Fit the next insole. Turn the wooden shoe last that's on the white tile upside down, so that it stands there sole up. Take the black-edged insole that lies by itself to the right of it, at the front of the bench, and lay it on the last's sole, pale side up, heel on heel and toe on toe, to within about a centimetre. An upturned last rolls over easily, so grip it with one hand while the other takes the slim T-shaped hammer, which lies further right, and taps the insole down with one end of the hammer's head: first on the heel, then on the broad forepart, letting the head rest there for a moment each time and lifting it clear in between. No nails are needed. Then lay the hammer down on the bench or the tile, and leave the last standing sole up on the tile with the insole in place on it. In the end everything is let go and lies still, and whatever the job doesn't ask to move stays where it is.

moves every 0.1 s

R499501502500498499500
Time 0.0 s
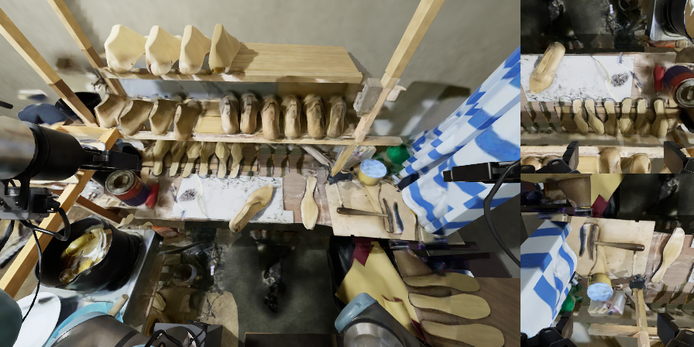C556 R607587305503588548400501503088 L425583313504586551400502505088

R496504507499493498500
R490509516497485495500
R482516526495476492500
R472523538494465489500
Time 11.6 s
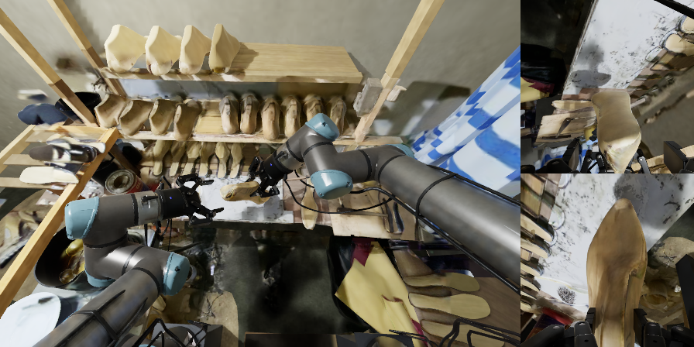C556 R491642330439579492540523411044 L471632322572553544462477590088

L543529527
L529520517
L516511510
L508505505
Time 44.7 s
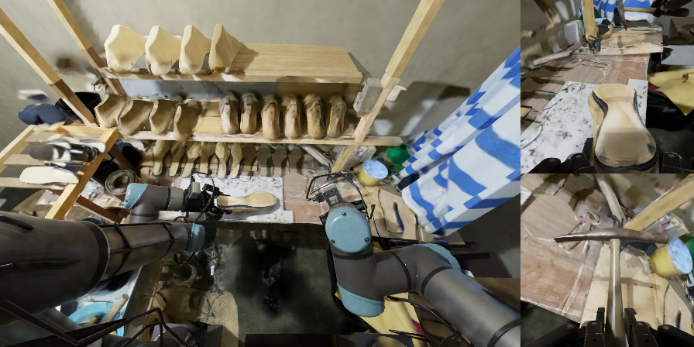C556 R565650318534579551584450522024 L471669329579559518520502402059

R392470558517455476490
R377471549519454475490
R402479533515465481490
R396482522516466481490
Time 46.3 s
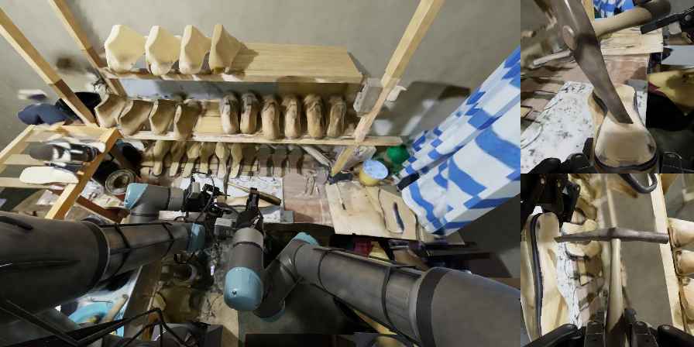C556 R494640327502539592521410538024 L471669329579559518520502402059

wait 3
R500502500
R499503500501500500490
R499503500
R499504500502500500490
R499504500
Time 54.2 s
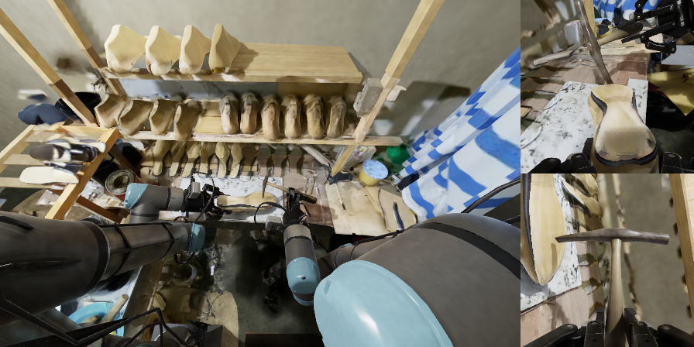C556 R527655336503536593520409535024 L471669329579559518520502402059

R497503499
R497503499
R497503499
R498502500
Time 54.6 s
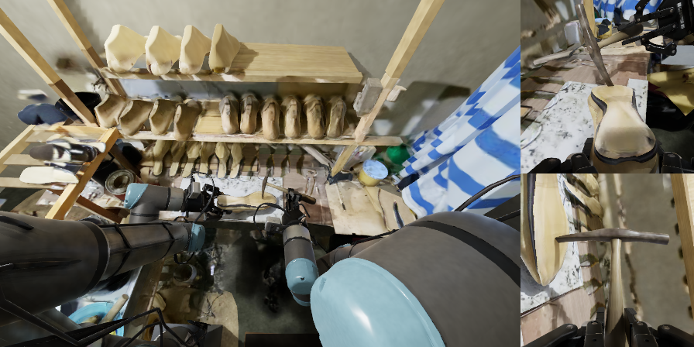C556 R527656336503536593520409535024 L471669329579559518520502402059

R498501500
hold
hold
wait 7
R503491501
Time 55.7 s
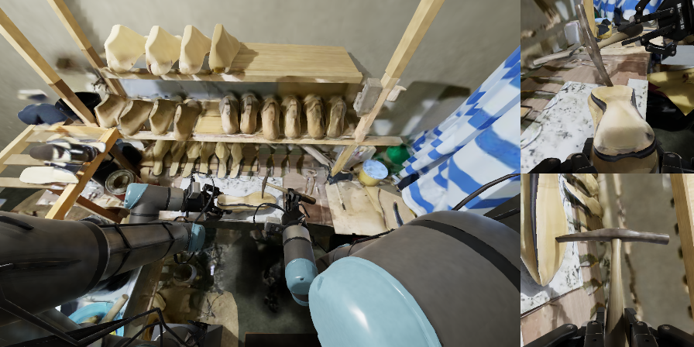C556 R526656336503536593520408535024 L471669329579559518520502402059

R507481503
R517463499499502502490
R526448494497505504490
R528448487495507506490
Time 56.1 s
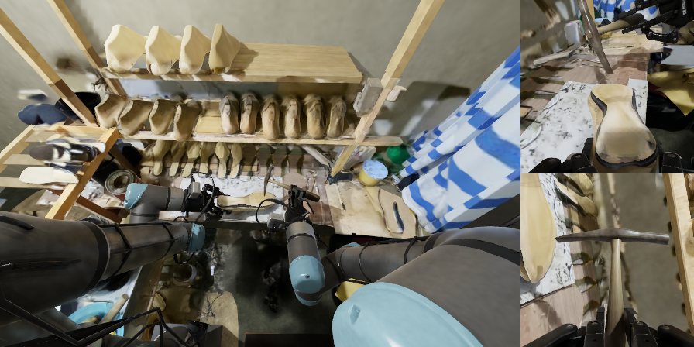C556 R529649336503537593522409536024 L471669329579559518520502402059

R528452481493508508490
R521466483494507507490
R514479487496505505490
R508488492498503503490
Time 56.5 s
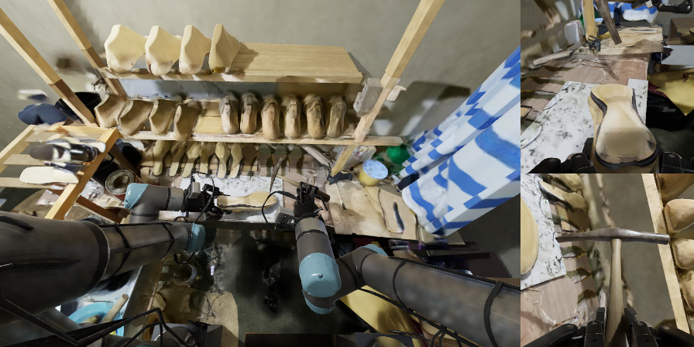C556 R535640332506542591529412538024 L471669329579559518520502402059

R504494496
R503497498
R502498499
hold
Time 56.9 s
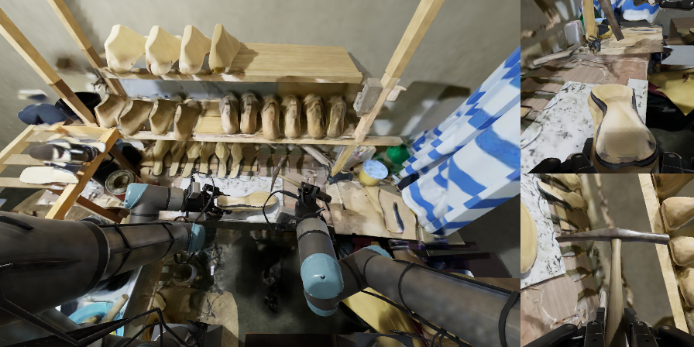C556 R535639331507542590530413539024 L471669329579559518520502402059

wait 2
R501502501499501501490
R503511504495503504490
R507523509490505509490
R511538513485509515490
R516552515479514521490
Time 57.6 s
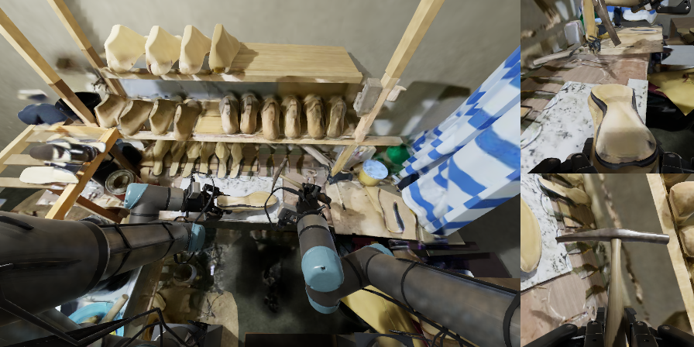C556 R537644333507549587537418543024 L471669329579559518520502402059

R521564514474519526490
R525573510469525531490
R529578504466530534490
R531578497464535536490
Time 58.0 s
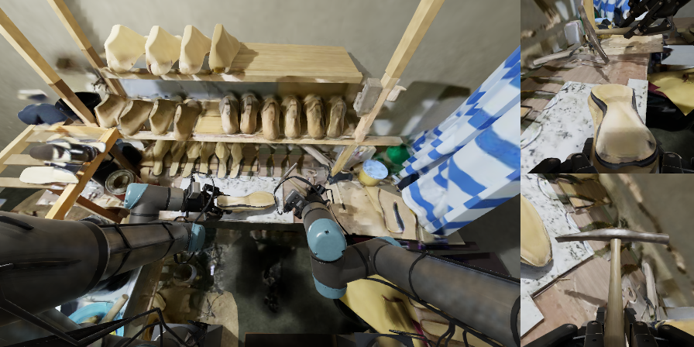C556 R543661336508571570563442551024 L471669329579559518520502402059

R531574489464539536490
R529568482465541534490
R526558478467541531490
R521548476470539527490
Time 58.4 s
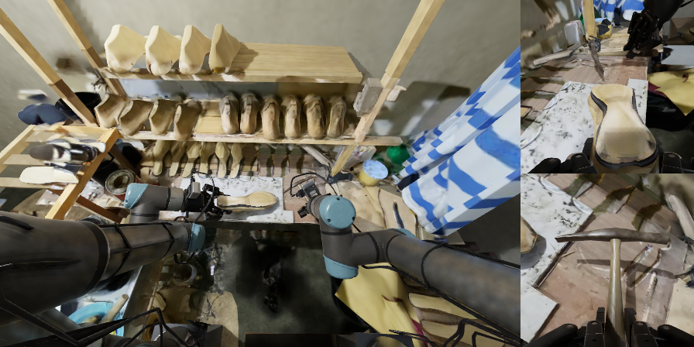C556 R550678332503589545590478538024 L471669329579559518520502402059

R517537478475533522490
R512526482481526516490
R507516488488517510490
R504509493493510506490
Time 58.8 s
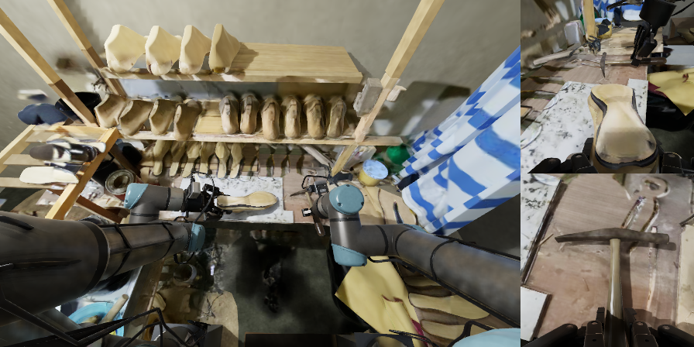C556 R553685328498596528598497517024 L471669329579559518520502402059

R502504497496505503490
R501502499498502501490
hold
hold
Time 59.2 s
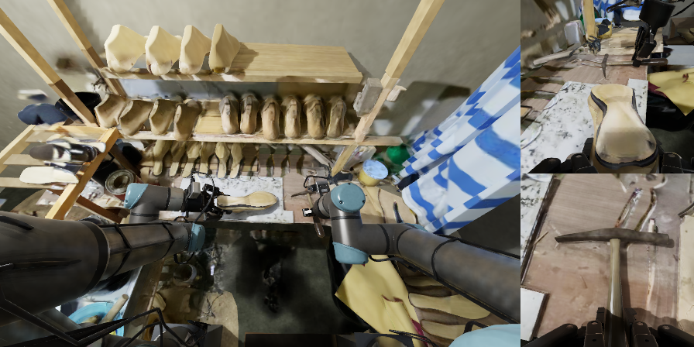C556 R554686327497597526599499515024 L471669329579559518520502402059

hold
hold
hold
R499500500500500500538 L500501499499501500529
R499500500500500500538 L500501499499501500529
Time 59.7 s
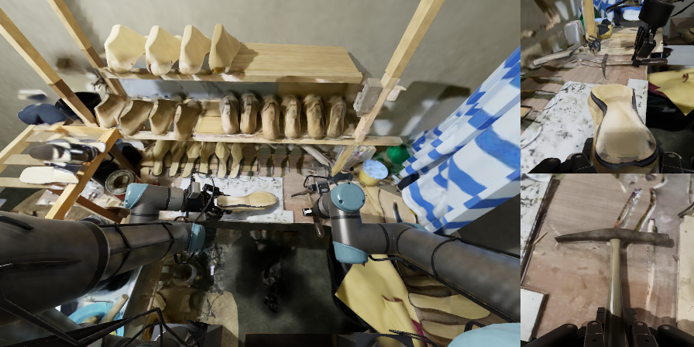C556 R554686327497597526599499514024 L471669329579559517520502402059

R499500500500500500538 L500501499499501500529
R499500500500500501538 L500501499499500500529
R501492492500500501537 L495492498500500500527
R502484484500500501522 L490483498500500500512
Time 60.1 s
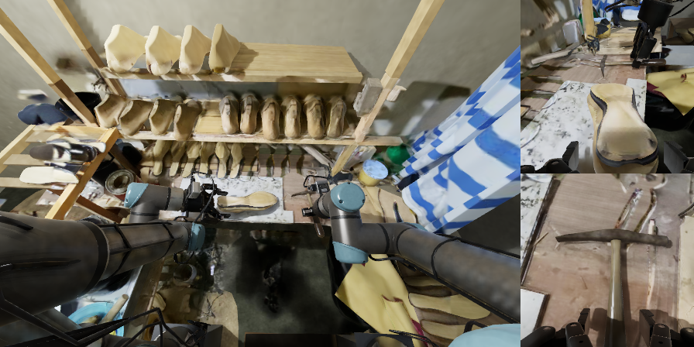C556 R553685327497597526599499514059 L471669329579559517519501402088

R504468469500500500506 L479464496
R506455456 L470448494
R506453454 L468445494
R506456455 L470448494
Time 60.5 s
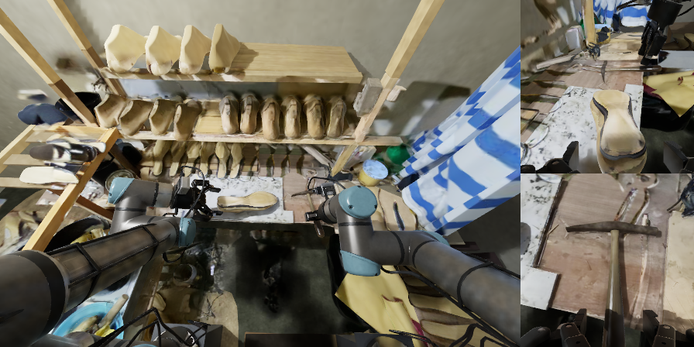C556 R555676318497597526599499514063 L465659327579559516519501402087

R505469467 L478462495
R503480478 L486475497
R502489487 L492486498
R501495493 L496493499
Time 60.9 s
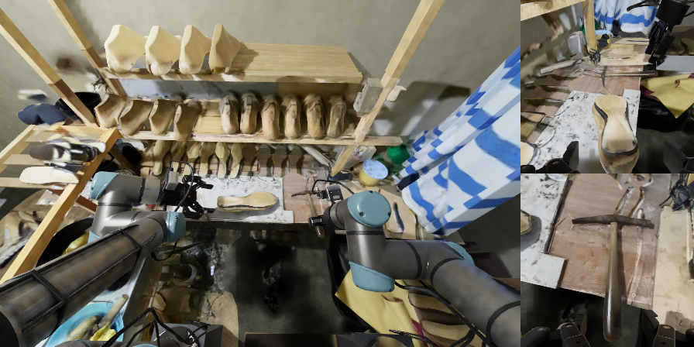C556 R555670312497597526599499514062 L461652326579559516519501402087

R501498496 L498496500
R501500498 L499498500
hold
hold
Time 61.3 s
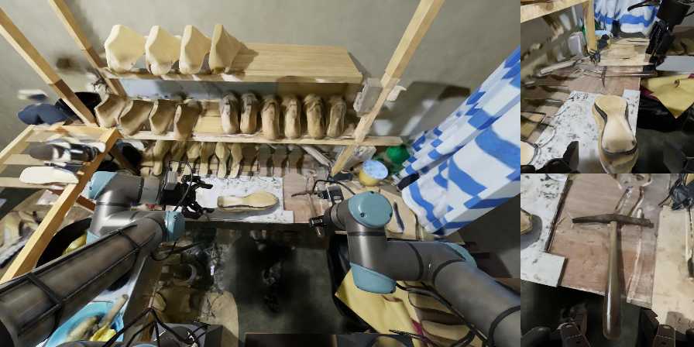C556 R556669312497597526599499514062 L461651326579559516519501402087

hold
hold
hold
hold
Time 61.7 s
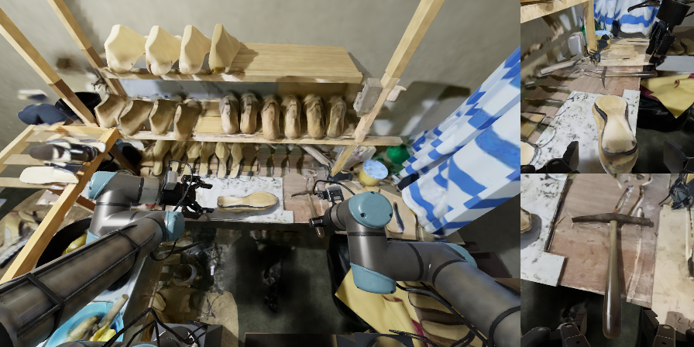C556 R556670312497597526599499514062 L461651326579559516519501402087

hold
hold
hold
hold
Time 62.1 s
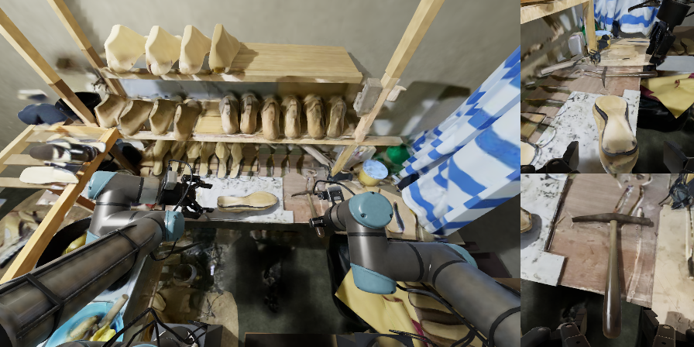C556 R556670311497597526599499514062 L461651326579559517519502402087

hold
hold
hold
hold
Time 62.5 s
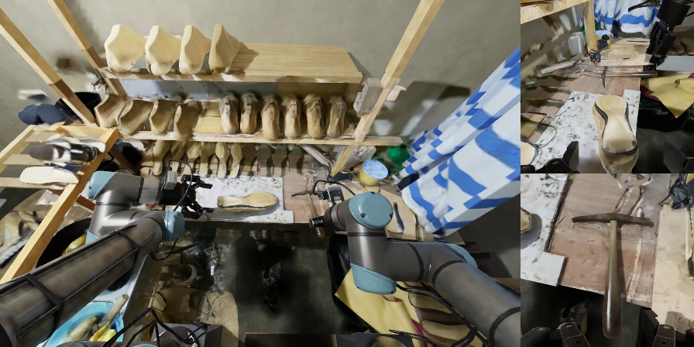C556 R556670311497597526599499514062 L460651326579559517519502402087

done
